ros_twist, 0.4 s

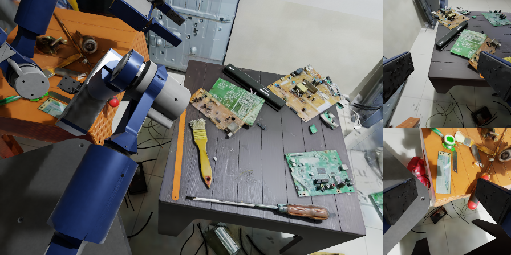R 217 248 115, -30 57 -76, 72 66 21, 79. L 513 376 153, 71 -40 -58, -49 -87 0, 85. Camera 272 -160 567, 29 47 -84, 90 -42 8

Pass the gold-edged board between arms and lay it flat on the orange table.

finished: true
